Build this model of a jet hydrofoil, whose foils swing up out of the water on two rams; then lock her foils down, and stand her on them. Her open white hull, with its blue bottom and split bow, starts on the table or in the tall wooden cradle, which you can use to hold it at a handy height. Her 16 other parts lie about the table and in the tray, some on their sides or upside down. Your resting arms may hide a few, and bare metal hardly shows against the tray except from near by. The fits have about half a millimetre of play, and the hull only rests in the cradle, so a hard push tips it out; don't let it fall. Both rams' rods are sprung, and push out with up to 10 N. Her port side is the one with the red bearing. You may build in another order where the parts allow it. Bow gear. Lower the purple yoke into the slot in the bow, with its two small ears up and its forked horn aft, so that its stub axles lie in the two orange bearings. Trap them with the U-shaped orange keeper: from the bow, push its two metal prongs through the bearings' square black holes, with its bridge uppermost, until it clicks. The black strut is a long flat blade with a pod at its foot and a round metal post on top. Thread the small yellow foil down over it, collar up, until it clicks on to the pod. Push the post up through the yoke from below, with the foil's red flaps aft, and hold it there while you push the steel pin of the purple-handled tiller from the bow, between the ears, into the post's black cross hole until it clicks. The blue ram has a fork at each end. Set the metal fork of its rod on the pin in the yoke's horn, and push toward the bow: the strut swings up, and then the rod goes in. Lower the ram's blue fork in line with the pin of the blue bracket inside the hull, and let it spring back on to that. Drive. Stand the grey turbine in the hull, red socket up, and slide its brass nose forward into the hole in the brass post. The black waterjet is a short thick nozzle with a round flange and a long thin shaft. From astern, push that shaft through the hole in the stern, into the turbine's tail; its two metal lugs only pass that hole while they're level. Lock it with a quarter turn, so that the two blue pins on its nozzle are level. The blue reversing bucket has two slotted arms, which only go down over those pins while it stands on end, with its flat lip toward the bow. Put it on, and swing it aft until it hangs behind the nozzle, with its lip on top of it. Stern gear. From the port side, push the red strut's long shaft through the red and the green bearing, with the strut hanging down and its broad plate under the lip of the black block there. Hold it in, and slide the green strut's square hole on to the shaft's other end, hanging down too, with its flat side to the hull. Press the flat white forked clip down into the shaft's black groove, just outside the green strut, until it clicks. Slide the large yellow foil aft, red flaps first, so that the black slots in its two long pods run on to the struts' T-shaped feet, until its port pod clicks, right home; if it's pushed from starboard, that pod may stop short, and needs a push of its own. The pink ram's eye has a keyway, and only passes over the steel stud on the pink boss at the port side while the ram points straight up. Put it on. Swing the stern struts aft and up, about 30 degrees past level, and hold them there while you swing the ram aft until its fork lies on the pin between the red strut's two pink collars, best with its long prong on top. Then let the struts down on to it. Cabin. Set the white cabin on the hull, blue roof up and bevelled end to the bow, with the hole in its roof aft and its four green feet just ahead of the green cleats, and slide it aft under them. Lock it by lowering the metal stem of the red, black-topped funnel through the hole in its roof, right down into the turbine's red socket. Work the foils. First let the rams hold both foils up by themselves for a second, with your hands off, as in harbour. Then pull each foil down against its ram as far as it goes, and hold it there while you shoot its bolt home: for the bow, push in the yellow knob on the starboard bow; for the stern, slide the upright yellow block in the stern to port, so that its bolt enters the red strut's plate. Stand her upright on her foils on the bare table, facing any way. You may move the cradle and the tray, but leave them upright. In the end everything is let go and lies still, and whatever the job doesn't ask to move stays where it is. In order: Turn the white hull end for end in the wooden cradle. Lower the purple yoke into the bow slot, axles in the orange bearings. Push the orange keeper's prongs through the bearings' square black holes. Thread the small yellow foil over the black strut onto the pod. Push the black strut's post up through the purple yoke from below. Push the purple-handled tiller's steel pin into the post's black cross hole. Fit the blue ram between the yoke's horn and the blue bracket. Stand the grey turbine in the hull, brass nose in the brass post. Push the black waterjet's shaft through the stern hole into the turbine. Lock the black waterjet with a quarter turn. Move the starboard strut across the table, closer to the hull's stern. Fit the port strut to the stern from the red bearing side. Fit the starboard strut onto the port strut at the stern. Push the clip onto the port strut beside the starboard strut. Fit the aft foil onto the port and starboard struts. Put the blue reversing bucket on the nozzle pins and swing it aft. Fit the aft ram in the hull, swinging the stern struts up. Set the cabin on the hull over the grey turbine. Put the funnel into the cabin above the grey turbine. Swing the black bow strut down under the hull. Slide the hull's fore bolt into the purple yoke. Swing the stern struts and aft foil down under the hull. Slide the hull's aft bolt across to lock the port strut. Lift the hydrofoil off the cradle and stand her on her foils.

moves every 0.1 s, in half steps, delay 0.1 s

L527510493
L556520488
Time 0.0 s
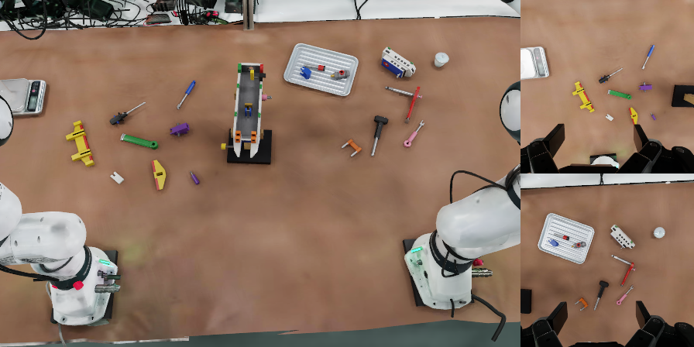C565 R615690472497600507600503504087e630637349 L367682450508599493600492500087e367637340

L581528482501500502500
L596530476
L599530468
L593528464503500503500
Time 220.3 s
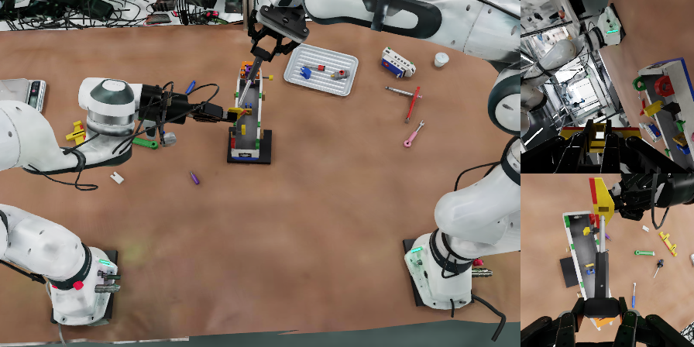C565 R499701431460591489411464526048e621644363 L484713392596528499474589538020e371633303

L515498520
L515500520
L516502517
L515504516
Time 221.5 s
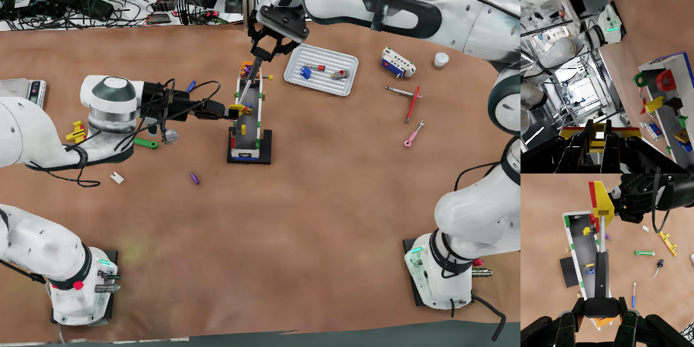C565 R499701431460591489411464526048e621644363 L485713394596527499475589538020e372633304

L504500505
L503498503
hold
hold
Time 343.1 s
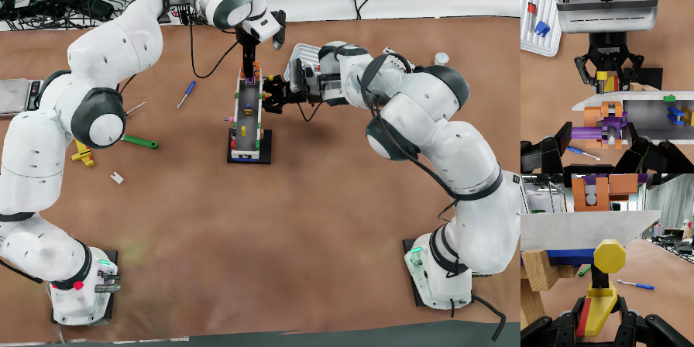C565 R492770449403522501501501600048e579670366 L491739453499600498496498400072e408670368

L502484506
L502486504
L502486504
L500488504
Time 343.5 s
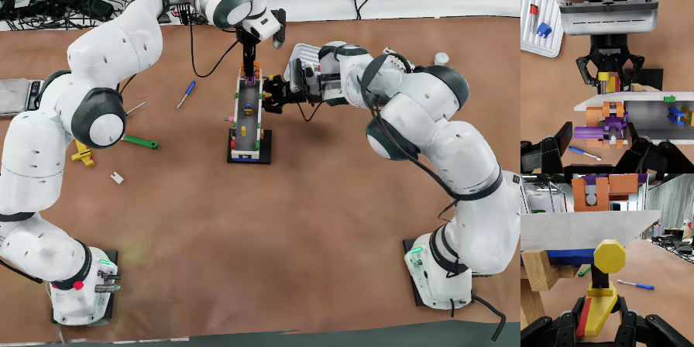C565 R492770449403522501501501600048e579670366 L491738453500600498496498400072e408670368

L499490503
L499492503
L499492503
L499492503
L499492503
L499492503
L499492503
L499492503
L498494501
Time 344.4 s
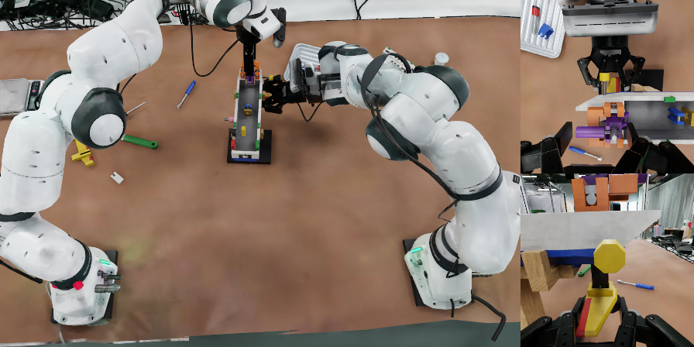C565 R492770449403522501501501600048e579670366 L492737453500600499496499400072e408670368

L498496501
L496498500
L496498500501500502460
L496498500501500502460
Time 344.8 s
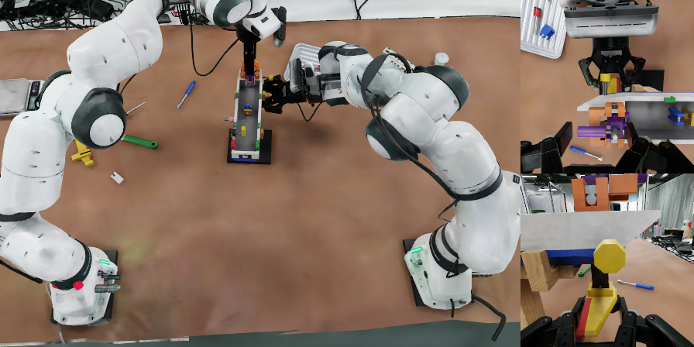C565 R492770449403522501501501600048e579670366 L492737454500600499496499400071e408670368

L496498500501500502460
L496498502503500501460
L496498502503500501460
L496498502503500501460
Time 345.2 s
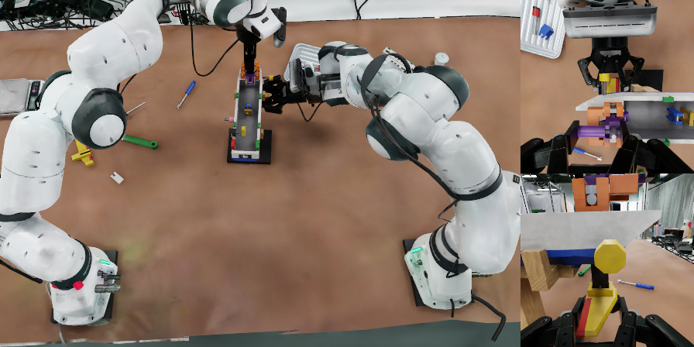C565 R492770449403523501501501600048e579670366 L492737453500600499496499400055e409670368

L496498502
L496498502
L496498502
L496498502
L496498502
L496498502
L496498502
L496500502
L497500503
L497500503
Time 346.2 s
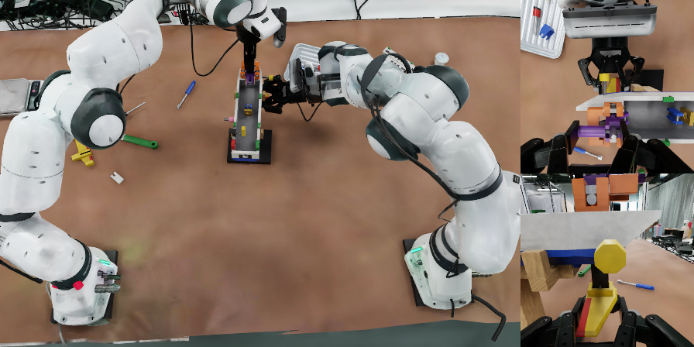C565 R492770449403522501501501600048e579670366 L492737453500600500496500400055e408669368

L497500503
L497500503
L497500503
L497500503
L497500503
L497500503
L497500503
L497500503
L497500503
R500500500500502500514 L497500503500500500516
R500500500500502500512 L497500503500500500516
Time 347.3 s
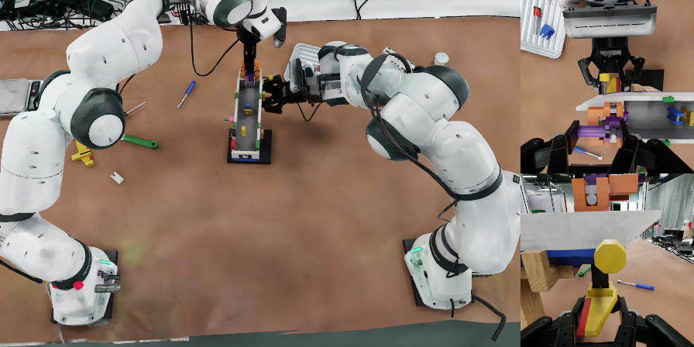C565 R492770449403522501501501600048e579669366 L492736453500600500496500400055e408669368

R500500500500502500512 L497500503500500500516
R502502499500500500508 L498500501499500498512
R503514490 L500502494
R503522486 L503502490
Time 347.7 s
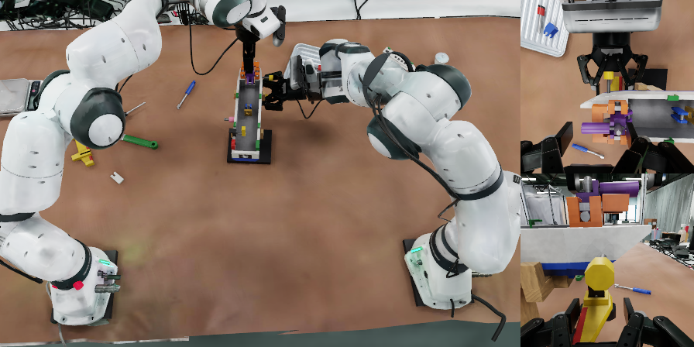C565 R491767451402520502502500600060e580669366 L491736455500600501497501400071e408669368

R502526484 L504502488
R502526484 L503502486
R502526484 L503502486
R502526484 L503502486
R504524488 L503502486
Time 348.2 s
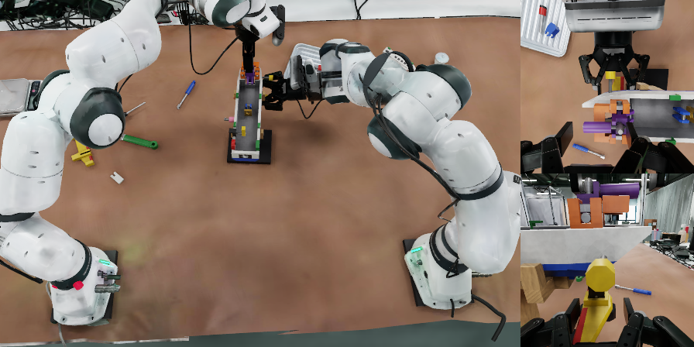C565 R491767450402520502502501600060e580669366 L491736455500600502497501400071e408669368

R503520492 L503502486
R500514496 L503502486
R524504495 L497472493496498500500
R547494494 L490442497497492499500
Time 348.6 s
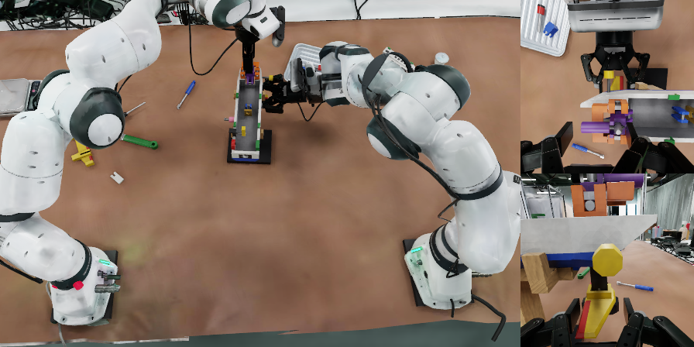C565 R492770449402521502502502600060e580669366 L491737455499600501497501400071e408669368

R556488494 L489430500497490499500
R570476491 L470460510497480499500
R575464489 L456502520496470500500
R574460485 L447536524494468500500
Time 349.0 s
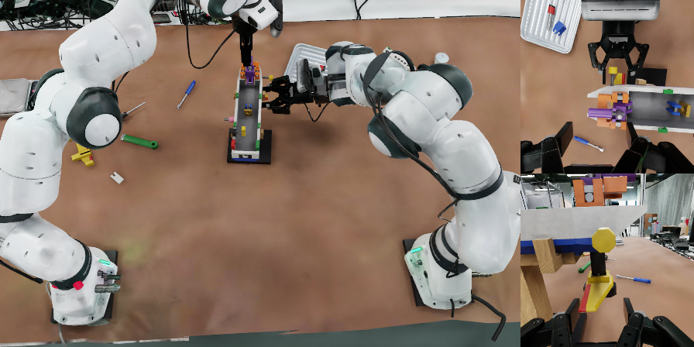C565 R499771449403523501502503600060e581668367 L488729456499600503503503400071e407667367

R553462487 L441560526493464499500
R533466486 L441566526494462496500
R516472487 L446560522496464495500
R507476486505496502500 L443556519497464497500
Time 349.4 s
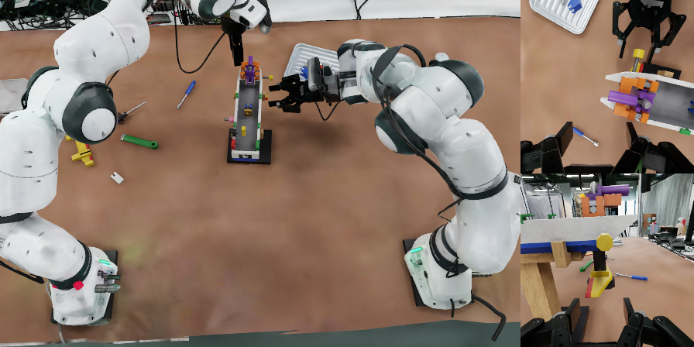C565 R506769449403523502503503600060e583665367 L479737462499600501521502402071e403667369

R506480489504496500500 L441554520497462497500
R504480490 L447548517497464497500
R505478491 L445552518497462497500
R505478491 L444554521497462497500
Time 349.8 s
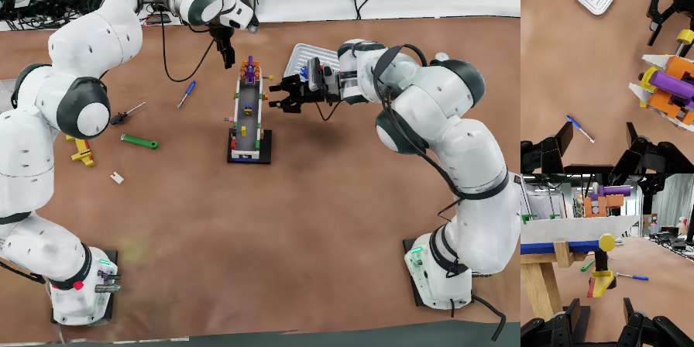C565 R506769449403523501502503600060e584665366 L470746466498600501539502408071e399665370

R505478491 L448552521497464497500
R505478491 L447554524498462496500
R505480491 L448554526498462496500
R505480491 L452552524498462496500
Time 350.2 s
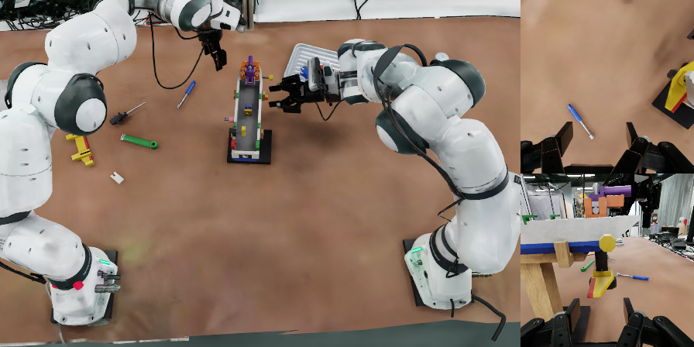C565 R506769449403523501502503600060e584665366 L460754471498600501556502417071e396665372

R506480493 L452556524498462494500
R506484493 L451560529498462494500
R507486495 L456558529498464494500
R507488495 L455562531497462497500
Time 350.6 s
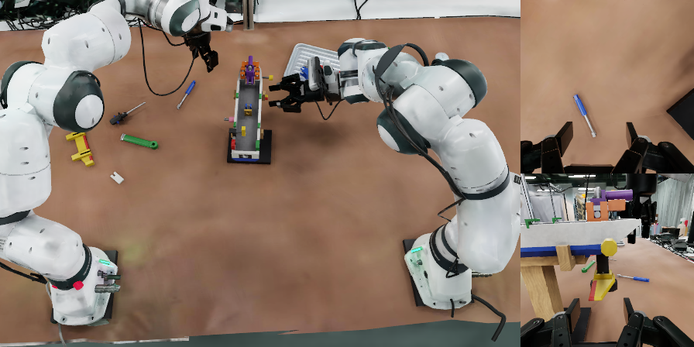C565 R506768448403523501502503600060e584664366 L450762475498600501571502429071e394666373

R507488495 L456566535498462496500
R507488495 L460564536498464494500
R507488495 L460566536498464494500
R505488496 L463564532498466494500
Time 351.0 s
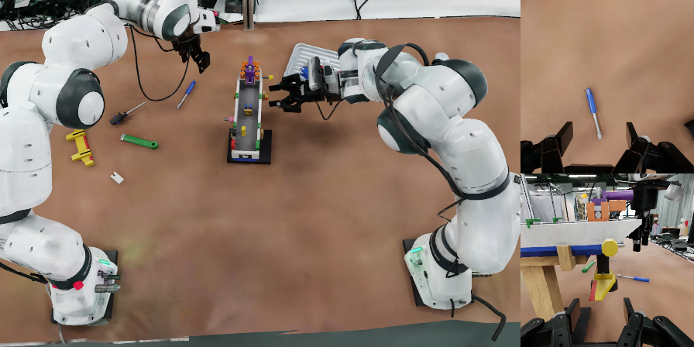C565 R506768448403523501501503600060e584664366 L441771479497600501582503444071e392668376

R503492497 L468558533498468496500
R501496497 L479550528498474496500
L493544520498482496500
L505540517500490496500
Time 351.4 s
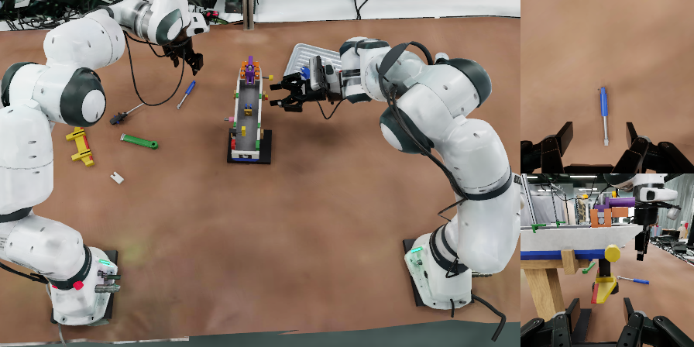C565 R507766448403523501501501600060e585663366 L434779482497600500590502456071e391672378

R500504500 L512536514500494496500
L513532512500496496500
L513530510498496496500
L511528511
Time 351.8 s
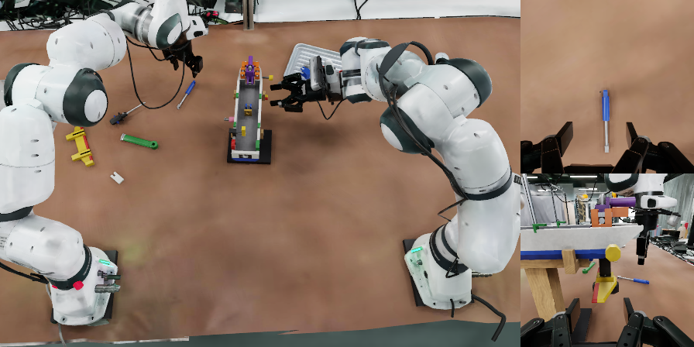C565 R507766448403523501501501600060e585663366 L433783483498600500591502459071e391674380

L511528511
L512528513
L512522513
L512518513
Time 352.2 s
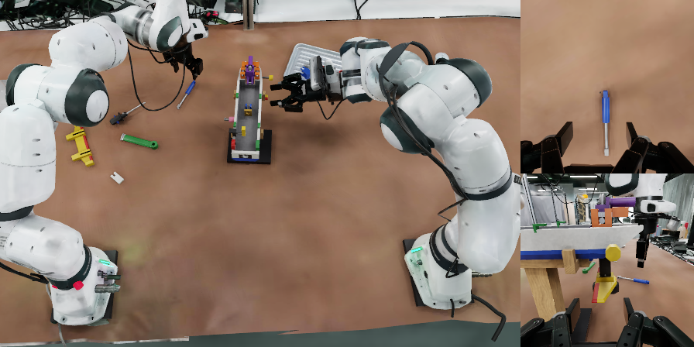C565 R507766448403523501501501600060e585663366 L433786483498600500591502459071e391675380

L512512513
L512508513
L513508512
L513508512
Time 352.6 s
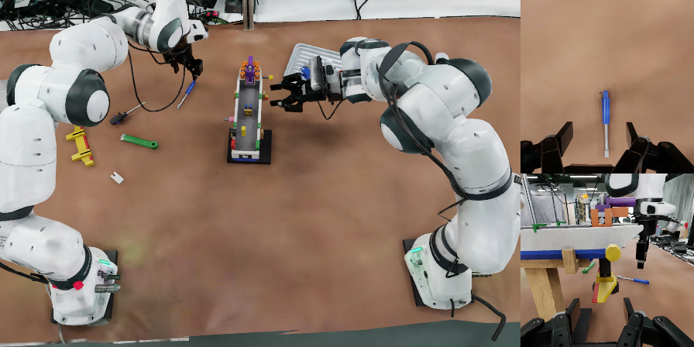C565 R507766448403523501501501600060e585663366 L433786483498600500591502459071e391675381

L512508513
L509508511
L507506506
L505502502
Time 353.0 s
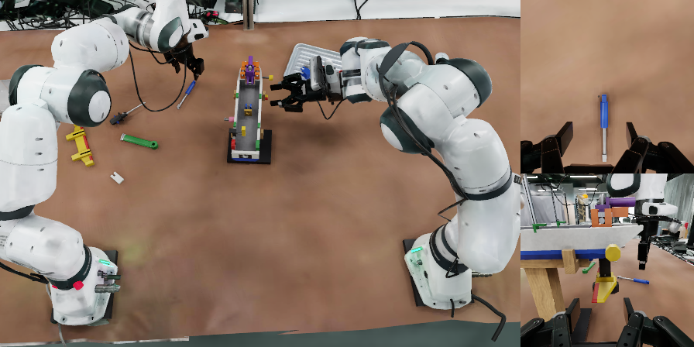C565 R507766448403523501501501600060e585663366 L434787484499600500592501461071e391677381

L504498500
L504498500
hold
hold
hold
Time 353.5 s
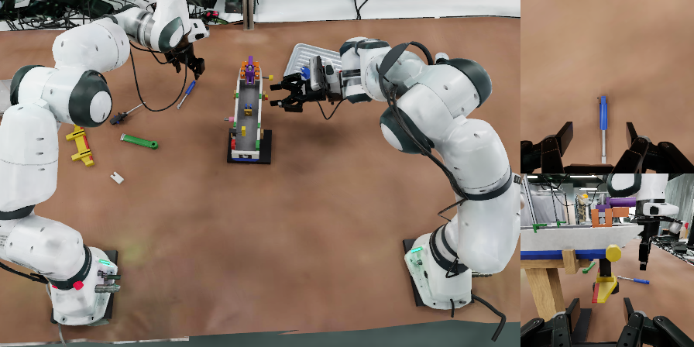C565 R507766448403523501501501600060e585663365 L434787484499600500592500461071e391677381

hold
hold
hold
hold
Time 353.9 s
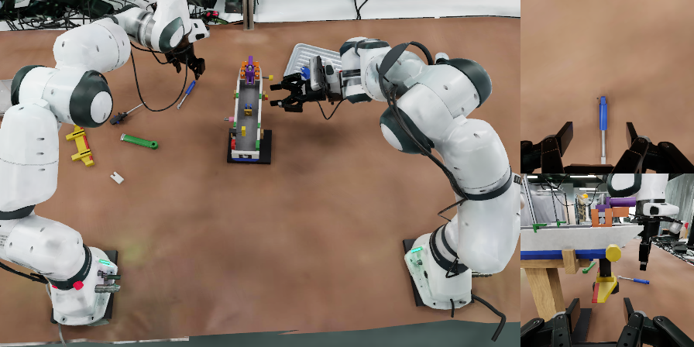C565 R507766448403523501501501600060e585663365 L435788485499600500592501461071e392677381

hold
hold
hold
hold
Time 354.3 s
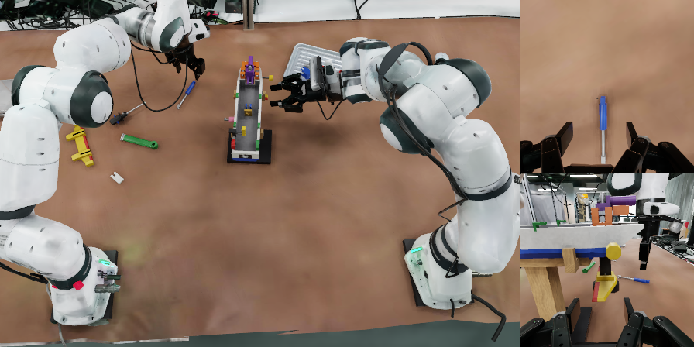C565 R507767447403523501501501600060e585663366 L435788484499600500592501461071e392678381

hold
hold
L498520501499500498471
L498542501499500498471
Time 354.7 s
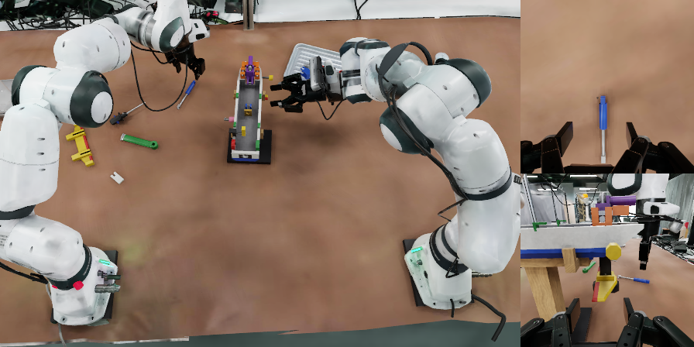C565 R507767447403523501501501600060e585663365 L435788484499600500592501461070e392678382

L499542503499500498472
L500550506501500497487
L505546511
L505544511
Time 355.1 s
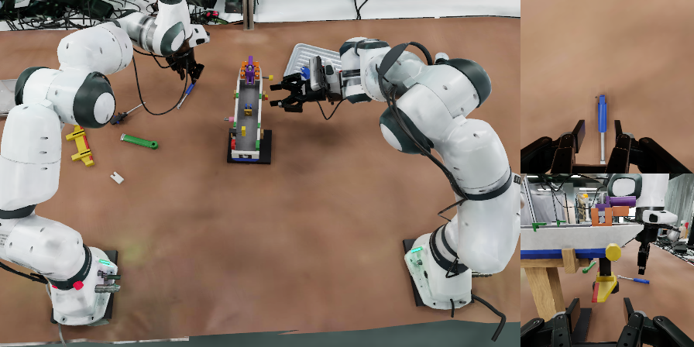C565 R507766448403523501501501600060e585663366 L434794483499600497592500461042e392680383

L505538511
L503532512
L503524512
L503520512
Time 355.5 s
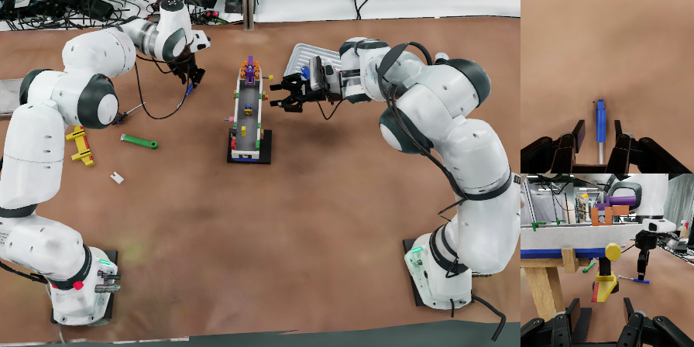C565 R507767448403523501501501600060e585663366 L434799483499600497592500461041e393684384

L505518511
L504520509
L504520509
L504514509
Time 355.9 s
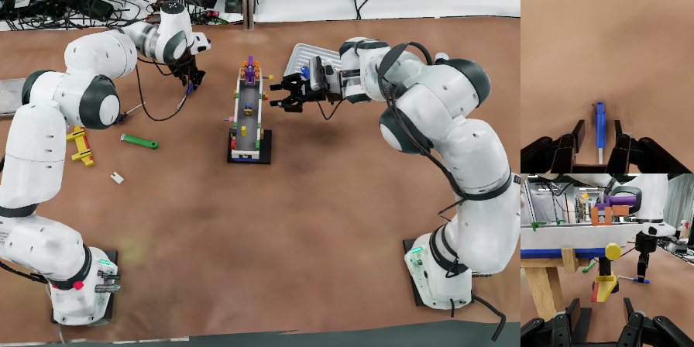C565 R507767448403523501501501600060e585663366 L434802483499600497592500461041e393685385

L502510510
L503504512
L502502510
L502500510
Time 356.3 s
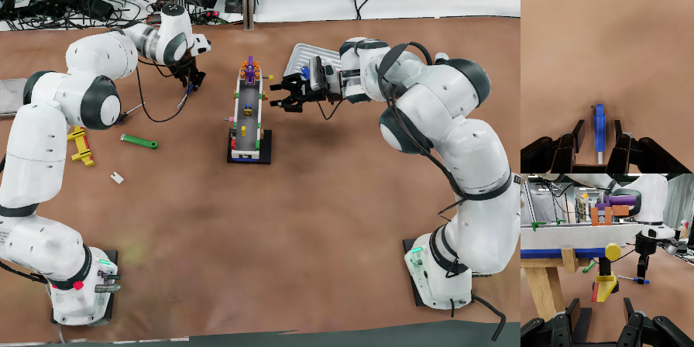C565 R507767448403523501501501600060e585663366 L434803483499600497592500461041e393686385

L504502509
L504502509
L503502507
L503502507
L503502507
L503502507
L503502507
L502502506
L501502502
L500502500
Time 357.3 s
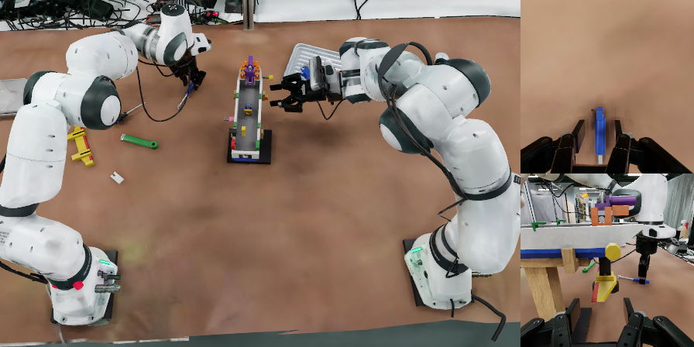C565 R507767448403523501501501600060e585663366 L435803485500600499592500461041e393686385

hold
hold
L497500499500500500460
L497500499500500500460
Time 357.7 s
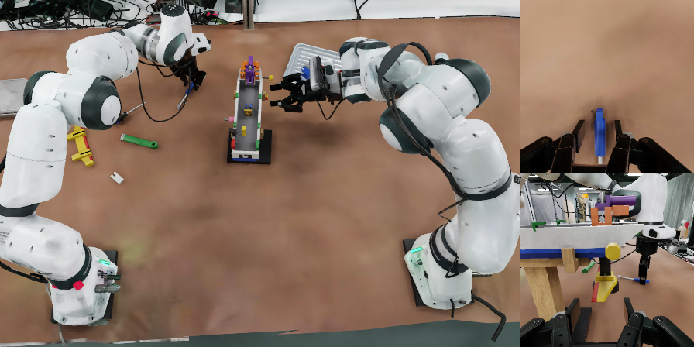C565 R507767448403523501501501600060e585663366 L435804485500600499592500461041e393686385

L497500499500500500460
L497500499500500500475
L497500499500500500486
L497500499500500500486
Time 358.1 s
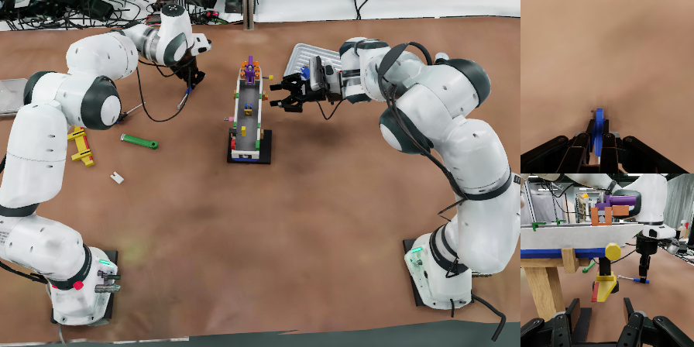C565 R507767448403523501501501600060e585663366 L435804485500600499592500461013e393686385

L497500499500500500486
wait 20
R507498475489496489528
R516496450476492479528
R524494426469486467527
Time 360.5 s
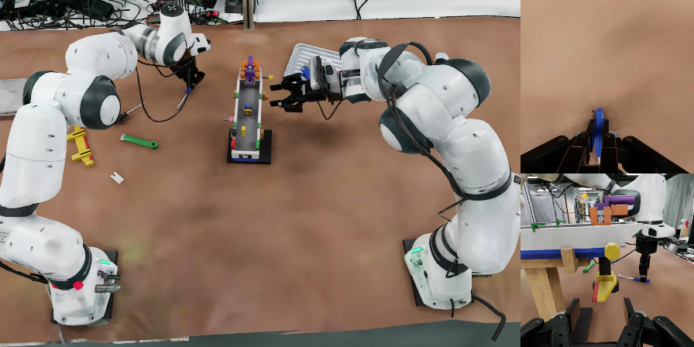C565 R507767446403525498500506600073e585662365 L434804485500600499592499461013e393686385

R527484413467486462515
R531478405466486460500
R535476399466486458500
R540478397466488458500 L501492497
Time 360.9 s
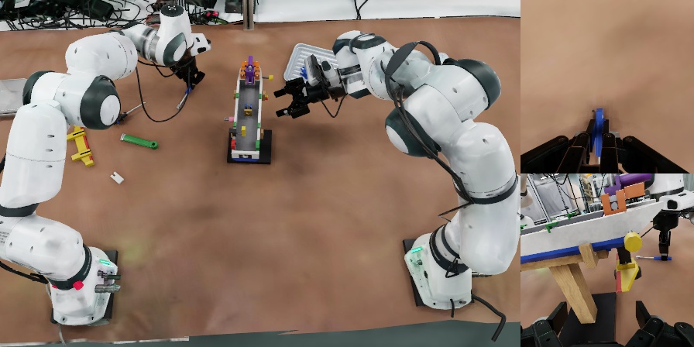C565 R510767437409539485494523597087e587658361 L434804485500600499592499461013e393686385

R541482399466488460500 L501486497
R541484399466488460500 L499468498
R542484401466486460500 L500452500
R537486411470488465500 L501424502500502500490
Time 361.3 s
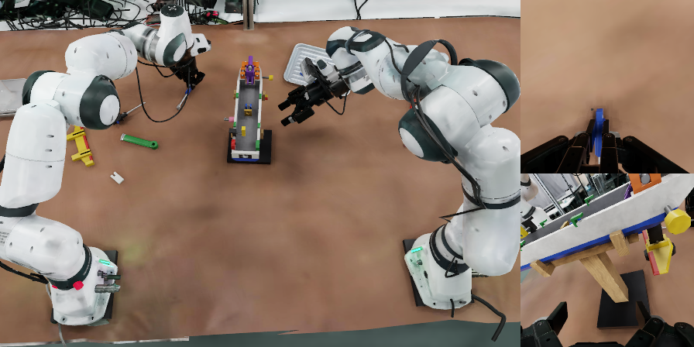C565 R514765424420552469494544590087e590652356 L434803484500600499592499461013e392685385

R533484422475488469500 L501402497500506500490
R531484427477488475500 L502388495500508500490
R526486442484490483500e530478488 L501408493500506500490
R528484437480490478500e530478490 L510414481497520499490
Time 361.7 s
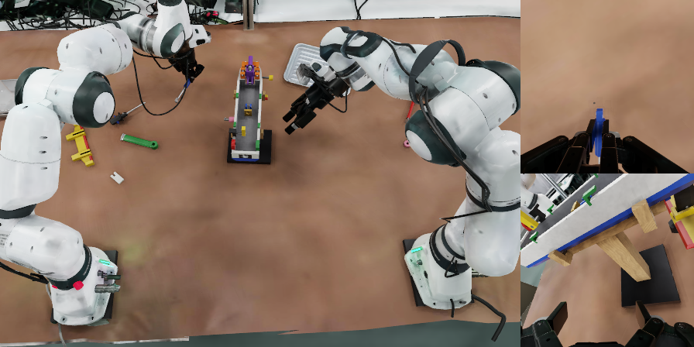C565 R518765415431559458498557582087e592650353 L435792485501600500591499458013e391680383

R532480424473488472500 L517418472497534497490
R535476412469486465500 L524420464497546497490
R537472411470486463500 L525420462498550496490
R540474419474486459500 L525418460498552496490
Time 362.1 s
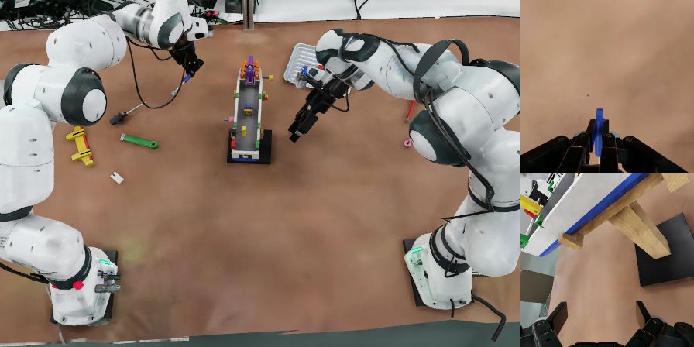C565 R522765405443561446504568573087e593649352 L438781481502600499582497443013e390673379

R542476422479488454500 L524418458498554496490
R547480429486490450500 L522418459498554494490
R552480436492492449500 L523420460498554494490
R556480447500494448500 L523420460498552494490
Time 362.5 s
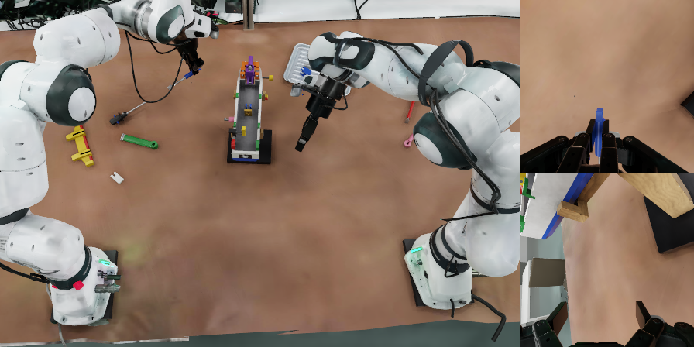C565 R528764394461566435518574564087e594647350 L443770475505600497562495422013e388666375

R559480454505496448500 L524422462498552496490
R561482460511496448500 L524422462498552496490
R563486464514498449500 L525422462498554494490
R564490465516498450500 L524420464498554494490
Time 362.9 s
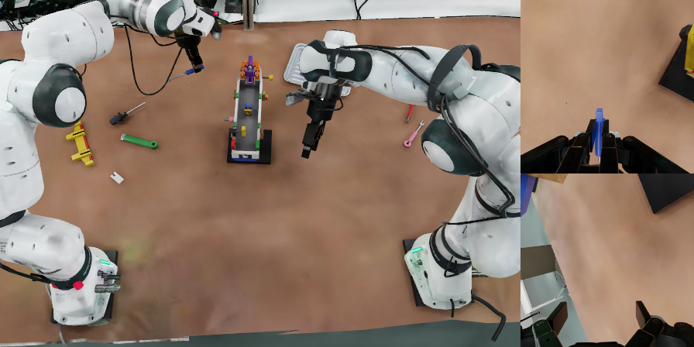C565 R537763389483574435538566565087e596645346 L447760469506600495538493408013e387661371

R564492467519498451500 L524420464500552494490
R563494470520498453500e548472476 L524420464500552494490
R561494471520498453500 L526420463498552494490
R560494471521498455500 L526420463497552493490
